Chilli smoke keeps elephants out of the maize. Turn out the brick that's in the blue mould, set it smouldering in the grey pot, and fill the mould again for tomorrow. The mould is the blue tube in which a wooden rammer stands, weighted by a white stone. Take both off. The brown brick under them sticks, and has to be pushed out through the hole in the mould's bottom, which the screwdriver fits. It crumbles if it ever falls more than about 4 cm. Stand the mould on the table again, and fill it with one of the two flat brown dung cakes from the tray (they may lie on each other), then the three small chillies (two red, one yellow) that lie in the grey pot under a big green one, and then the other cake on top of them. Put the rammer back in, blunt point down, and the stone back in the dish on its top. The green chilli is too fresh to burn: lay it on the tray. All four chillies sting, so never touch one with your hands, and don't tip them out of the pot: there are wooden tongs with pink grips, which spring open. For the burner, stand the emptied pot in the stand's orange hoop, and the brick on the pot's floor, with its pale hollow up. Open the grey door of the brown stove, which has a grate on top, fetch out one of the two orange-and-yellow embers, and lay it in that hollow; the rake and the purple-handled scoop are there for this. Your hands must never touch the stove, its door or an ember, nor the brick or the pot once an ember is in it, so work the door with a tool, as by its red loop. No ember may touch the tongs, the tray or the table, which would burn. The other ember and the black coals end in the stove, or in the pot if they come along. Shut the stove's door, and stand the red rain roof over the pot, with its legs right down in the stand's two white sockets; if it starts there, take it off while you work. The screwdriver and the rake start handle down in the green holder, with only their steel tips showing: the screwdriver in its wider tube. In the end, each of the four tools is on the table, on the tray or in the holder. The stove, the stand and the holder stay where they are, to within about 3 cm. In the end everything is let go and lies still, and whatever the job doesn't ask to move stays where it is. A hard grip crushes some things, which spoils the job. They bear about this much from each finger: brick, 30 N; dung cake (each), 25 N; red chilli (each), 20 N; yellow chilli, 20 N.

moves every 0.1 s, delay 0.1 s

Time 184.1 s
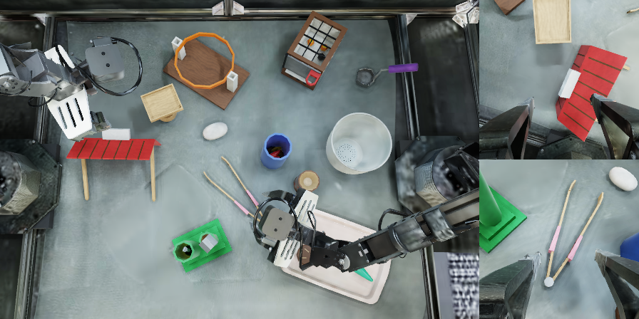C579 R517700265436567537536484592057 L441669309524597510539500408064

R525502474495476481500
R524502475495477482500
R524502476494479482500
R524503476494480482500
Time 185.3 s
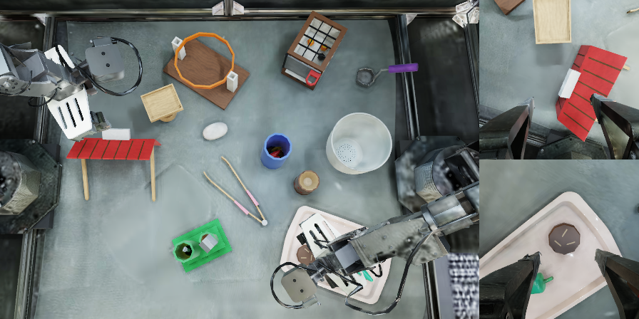C579 R544701242484598491445499583057 L441669309524597510539500408064

R493500496
R493500497
R493501497
R494500498
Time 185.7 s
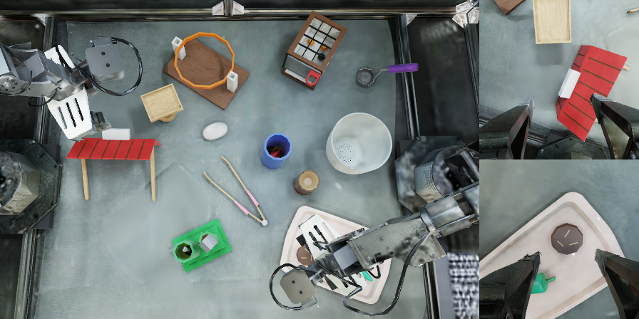C579 R544701241485598490444500583057 L441669309524597510539500408064

R496500499
R498500499
hold
hold
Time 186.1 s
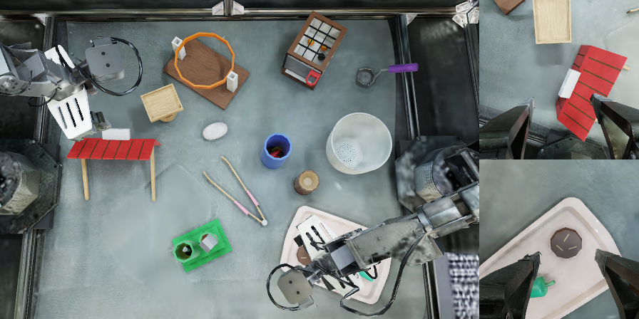C579 R543701241484598490445500583057 L441669309524597510539500408064

hold
R500506500500502500500
R499512500500503500500
R500516500500504500500
R502518501500503500500
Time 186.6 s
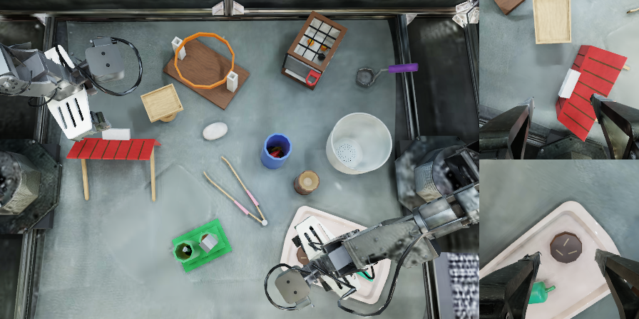C579 R541703240483598489447500585057 L441669309524597510539500408064

R504518502
R506518503501502498500
R506517503
R506517503
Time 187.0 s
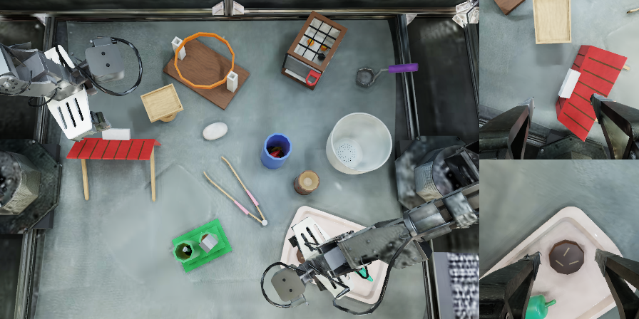C579 R540708240482598489449500586057 L441669309524597510539500408064

R507512503
R507507503
R506504503
R506504503
